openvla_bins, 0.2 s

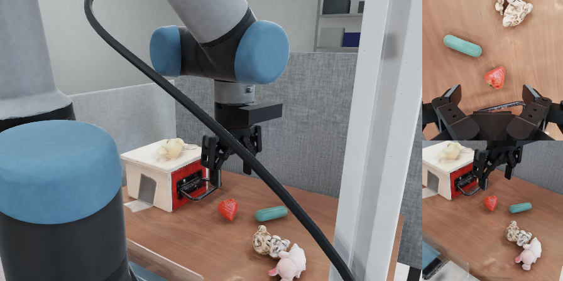R 43 74 650, 0 95 30, -75 20 -63, 85. Camera 354, 0 -96 -30

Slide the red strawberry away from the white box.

128 128 128 128 127 129 255
